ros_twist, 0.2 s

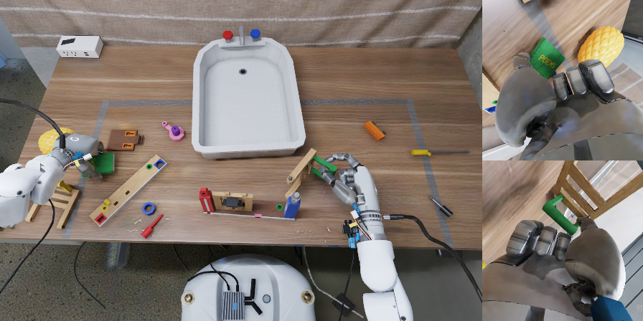R 511 -199 131, 62 72 -32, -75 66 4, 10, tips -44 -152 230, -43 -168 230, -20 -142 134, 1 -143 131, 21 -149 123. L 567 440 25, -5 25 -97, 98 18 -1, 58, tips -71 133 221, -73 206 221, -32 149 122, -11 150 120, 9 156 112. Camera 158 9 845, 46 1 -89, -1 -100 -1

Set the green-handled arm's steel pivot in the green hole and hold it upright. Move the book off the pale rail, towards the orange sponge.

right_twist: {linear: {x: -0.012, y: 0.034, z: -0.006}, angular: {x: 0.05, y: -0.07, z: 0.04}}
right_gripper: {position: 0.000}
right_thumb: {thumb_x: 0.000, thumb_y: 0.000, thumb_z: 0.000}
right_index: {index_x: 0.000, index_y: 0.000, index_z: 0.000}
right_middle: {middle_x: 0.000, middle_y: 0.000, middle_z: 0.000}
right_ring: {ring_x: 0.000, ring_y: 0.000, ring_z: 0.000}
right_little: {little_x: 0.000, little_y: 0.000, little_z: 0.000}
left_twist: {linear: {x: 0.000, y: 0.000, z: 0.000}, angular: {x: 0.00, y: 0.00, z: 0.00}}
left_gripper: {position: 0.015}
left_thumb: {thumb_x: 0.000, thumb_y: 0.000, thumb_z: 0.000}
left_index: {index_x: 0.000, index_y: 0.000, index_z: 0.000}
left_middle: {middle_x: 0.000, middle_y: 0.000, middle_z: 0.000}
left_ring: {ring_x: 0.000, ring_y: 0.000, ring_z: 0.000}
left_little: {little_x: 0.000, little_y: 0.000, little_z: 0.000}
